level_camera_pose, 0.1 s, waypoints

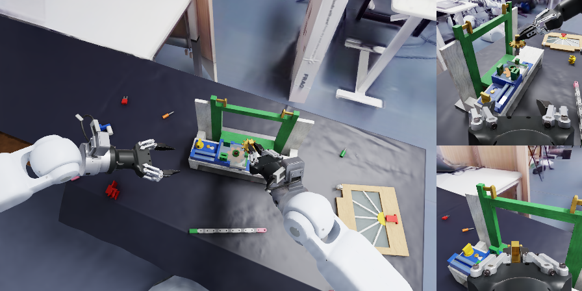R 95 703 350, -28 50 82, 96 8 28, 13. L -123 713 305, 78 58 23, 28 0 -96, 72. Camera 898, 0 90 44, 100 0 0
R524676337472550582596508528013 L469678326578558523528500404072

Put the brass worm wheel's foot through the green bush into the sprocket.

R515677340468550580593500538000 L469678326578558524529500404071
